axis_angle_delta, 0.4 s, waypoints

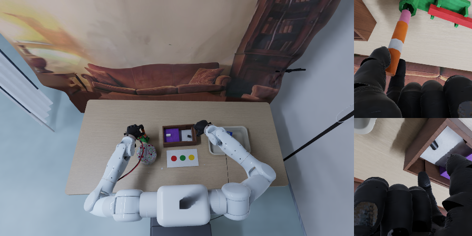R 497 -143 149, -15 50 -86, -99 -3 16, 40, tips 2 -125 192, 3 -172 195, -5 -135 119, 4 -134 105, 26 -135 103. L 522 239 153, 23 -73 -65, 95 33 -3, 15, tips 21 138 189, 21 165 184, -2 143 106, 14 142 90, 39 133 86. Camera -103 27 1410, 50 -2 -87, -4 -100 0

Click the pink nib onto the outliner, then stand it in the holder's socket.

right position: 0.0 0.0 0.0; gripper: 4.3; thumb: 0.1 -0.1 0.0; index: 0.0 0.0 0.0; middle: 0.0 0.0 0.0
left position: 0.0 0.0 -1.2; rotation: 0.74 0.67 -0.11 0.2; gripper: 0.0; thumb: 0.0 0.0 0.0; index: 0.0 0.1 0.0
